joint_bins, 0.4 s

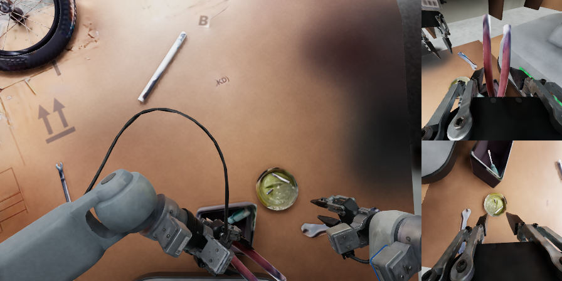R joints -45 0 -35 124 -12 -4 -35, 239 -268 225, 13 31 -94, 87 42 26, 42. L joints 48 -52 25 -110 -2 8 69, 138 -82 269, -45 -72 -53, -85 53 0, 56. Camera 294 -9 842, 18 0 -98, 0 -100 0

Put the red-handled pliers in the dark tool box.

128 128 128 128 128 128 128 109 130 126 131 140 131 117 125 40
